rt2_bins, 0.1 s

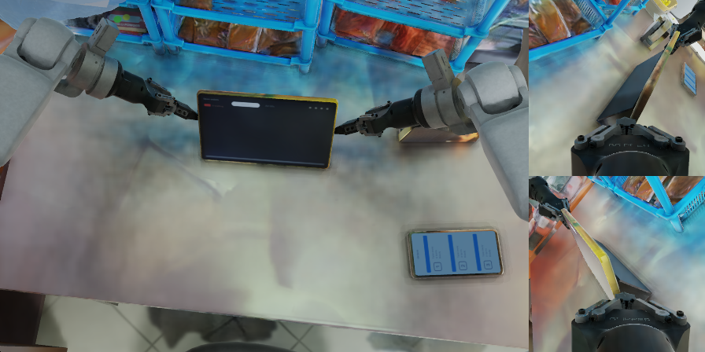R 568 -118 80, -5 77 -64, 65 -46 -61, 0. L 567 144 81, -5 -79 -62, -67 -43 61, 0. Camera 153 -28 1119, 29 3 -96, 11 -99 0

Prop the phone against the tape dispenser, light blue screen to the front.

0 128 126 128 127 128 128 255 128 130 128 129 128 128 255
